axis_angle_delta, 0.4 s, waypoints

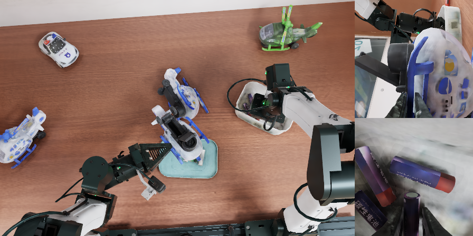R 358 -250 18, 21 1 -98, -34 -94 -9, 17. L 224 50 169, 38 -92 -4, -4 2 -100, 5. Camera 54 33 900, 32 -2 -95, -6 -100 0

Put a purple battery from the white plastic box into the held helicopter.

right rotation: -0.72 0.68 -0.11 0.3; gripper: 0.7
left position: 0.0 0.0 0.0; rotation: 0.65 0.64 -0.41 0.5; gripper: 0.0
